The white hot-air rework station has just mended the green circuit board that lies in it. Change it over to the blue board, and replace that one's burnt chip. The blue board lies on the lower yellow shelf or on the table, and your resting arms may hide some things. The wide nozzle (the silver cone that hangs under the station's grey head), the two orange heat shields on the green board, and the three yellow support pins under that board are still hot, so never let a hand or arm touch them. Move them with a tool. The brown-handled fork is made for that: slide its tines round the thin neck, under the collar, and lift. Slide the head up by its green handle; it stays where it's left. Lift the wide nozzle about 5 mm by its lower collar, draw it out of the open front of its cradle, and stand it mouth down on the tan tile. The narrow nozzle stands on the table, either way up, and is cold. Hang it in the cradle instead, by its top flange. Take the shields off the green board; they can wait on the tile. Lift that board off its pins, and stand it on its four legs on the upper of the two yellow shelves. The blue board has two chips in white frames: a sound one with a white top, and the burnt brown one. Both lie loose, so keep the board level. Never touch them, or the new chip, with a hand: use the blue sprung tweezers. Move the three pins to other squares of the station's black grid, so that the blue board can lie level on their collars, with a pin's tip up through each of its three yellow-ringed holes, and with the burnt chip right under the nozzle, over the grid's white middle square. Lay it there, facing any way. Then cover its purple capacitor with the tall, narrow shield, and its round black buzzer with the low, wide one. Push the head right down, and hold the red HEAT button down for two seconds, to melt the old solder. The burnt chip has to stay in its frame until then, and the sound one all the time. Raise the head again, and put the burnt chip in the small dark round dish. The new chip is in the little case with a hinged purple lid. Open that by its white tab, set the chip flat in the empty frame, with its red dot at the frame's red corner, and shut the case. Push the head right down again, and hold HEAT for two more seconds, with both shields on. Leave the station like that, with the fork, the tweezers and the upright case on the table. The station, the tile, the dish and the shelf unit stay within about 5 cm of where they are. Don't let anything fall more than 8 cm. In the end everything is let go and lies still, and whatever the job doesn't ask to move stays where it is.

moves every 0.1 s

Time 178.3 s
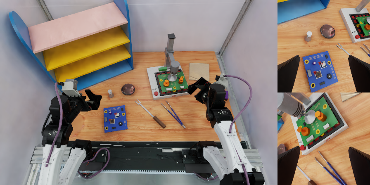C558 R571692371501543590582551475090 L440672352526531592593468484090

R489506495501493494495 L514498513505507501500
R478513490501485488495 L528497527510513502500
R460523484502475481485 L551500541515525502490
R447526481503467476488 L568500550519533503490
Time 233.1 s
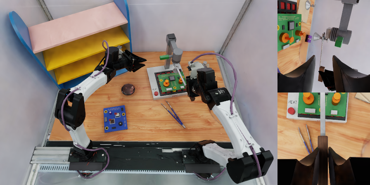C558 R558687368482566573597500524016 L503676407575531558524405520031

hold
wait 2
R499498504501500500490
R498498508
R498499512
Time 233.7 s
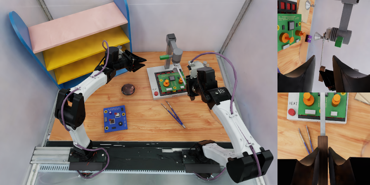C558 R558686370482565573597500524016 L503676407575531558524405520031

R497499515
R497500513
R498500510
R499499506
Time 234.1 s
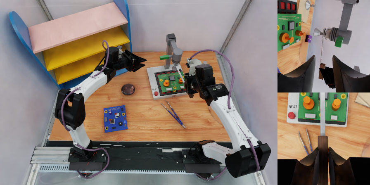C558 R557686373482566573597500524016 L503676407575531558524405520031

R500499503
R500502503500500500490
R500506504498500499490
R500508504
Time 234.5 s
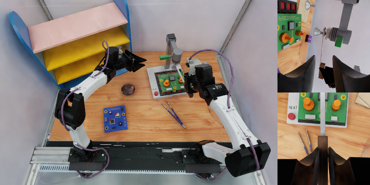C558 R557687374482566573597500524016 L503676407575531558524405520031

R500509504
R500506502
R500504500
R501505499
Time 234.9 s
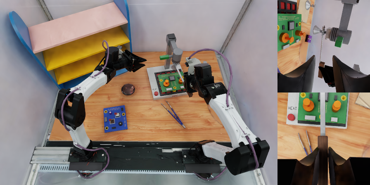C558 R557687375482566573597500524016 L503676407575531558524405520031

R501506499
R501506499
R501506499
R501505499
R501506499
R501505499
R501505499
R501505498
R501505498
R501505498
R501504498
R501503499
R501502499
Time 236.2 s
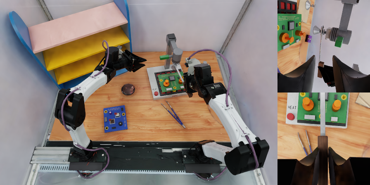C558 R557688375482567573597500524016 L503676407575531558524405520031

hold
R501504497
R501505496501500500490
R501504496
R501500496
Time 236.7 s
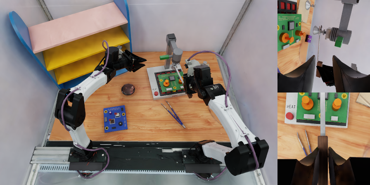C558 R557690375482566573597500524016 L503676407575531558524405520031

R501498496
R501498496
R501498496
R501498496
R501498496
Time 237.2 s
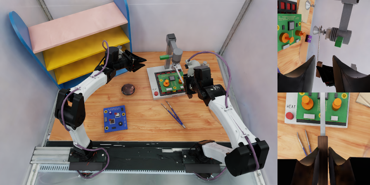C558 R557690374482566573597500524016 L503676407575531558524405520031

R501498497
R500499498
R500500498
hold
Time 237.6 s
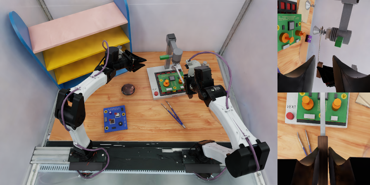C558 R557690374482566573597500524016 L503676407575531558524405520031

hold
R501500498
R501500496
R501500496
